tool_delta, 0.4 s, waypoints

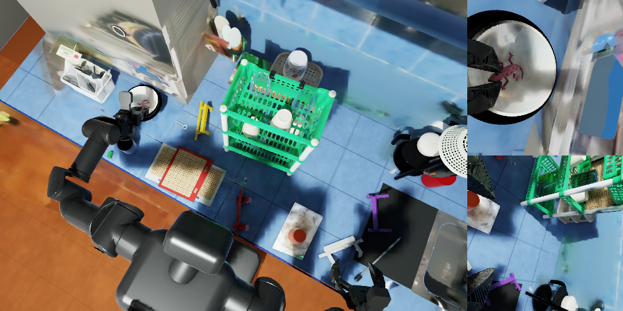R 388 1065 -45, 9 58 81, 99 0 -11, 95. L -431 1360 610, 8 76 64, 99 0 -13, 15. Camera 1435, 0 96 27, 100 0 0

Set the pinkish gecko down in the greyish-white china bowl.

L499501500500499500513
